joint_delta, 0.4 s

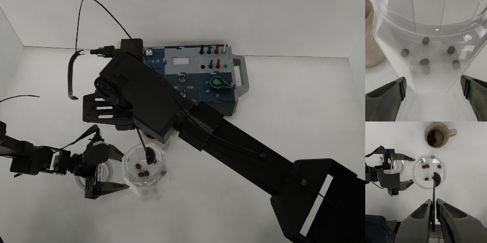R joints 57 16 -22 -8 90 52, 271 82 332, 16 4 -99, 10 -100 -2, 2. L joints 5 26 50 -80 56 161, 270 148 56, 6 -80 -59, -100 -9 3, 66. Camera -4 -13 869, 47 1 -88, 3 -100 0

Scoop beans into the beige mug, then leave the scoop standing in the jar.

R418413711650269337498 L500500500500500500501
